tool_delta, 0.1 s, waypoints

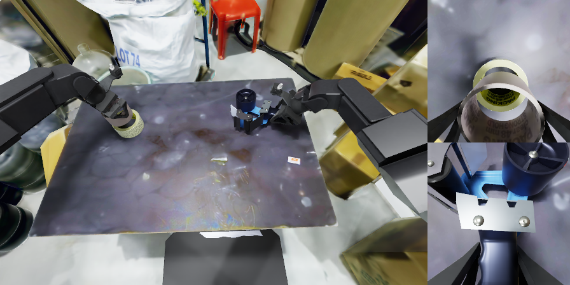R 205 555 403, -50 84 19, 36 1 93, 40. L -336 501 399, 13 97 20, 84 0 -54, 83. Base. Camera 613, -2 88 47, 100 2 0

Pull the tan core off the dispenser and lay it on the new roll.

R501500500500500500460 L502502501500500500489 B500500500
